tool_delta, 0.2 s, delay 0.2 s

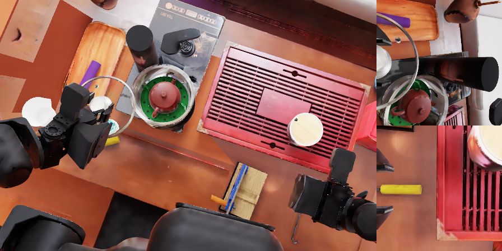R 332 1164 -4, 4 99 10, 95 -1 -31, 45. L -220 1061 225, 34 72 61, 87 1 -50, 48. Camera 1252, 0 99 16, 100 0 0

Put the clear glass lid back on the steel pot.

R500500500500500500499 L529552518496501504457
